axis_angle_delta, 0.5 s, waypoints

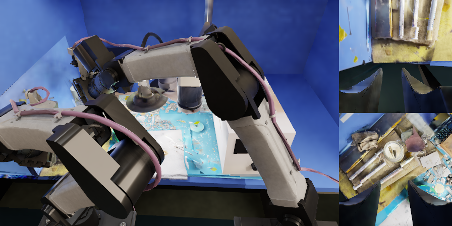R 291 280 125, 44 63 -64, 76 -64 -11, 40. L 137 365 82, 70 13 -71, 3 -99 -16, 28. Camera -246 -7 557, 77 9 -63, 8 -100 -4

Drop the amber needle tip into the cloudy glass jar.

right position: -0.7 -0.6 1.1; rotation: 0.69 -0.51 -0.52 1.3
left position: 0.0 0.0 0.0; rotation: -0.29 -0.78 -0.56 0.1; gripper: 2.8
